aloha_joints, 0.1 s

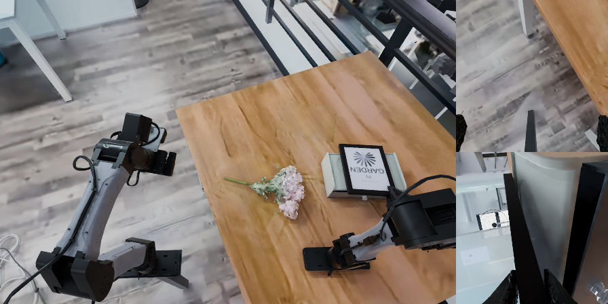R joints -83 94 39 -39 -73 1, 189 -492 103, 94 14 -30, -31 6 -95, 20. L joints -11 68 70 -68 1 0, 256 246 220, 39 -9 -91, -22 -98 1, 94. Camera -143 29 952, 51 0 -86, -2 -100 -2
[-0.199, 1.180, 1.214, -1.186, 0.013, 0.008, 1.00, -1.441, 1.634, 0.675, -0.686, -1.276, 0.020, 0.22]

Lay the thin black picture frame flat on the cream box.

[-0.199, 1.180, 1.214, -1.186, 0.013, 0.008, 1.00, -1.466, 1.705, 0.687, -0.719, -1.334, -0.110, 0.31]
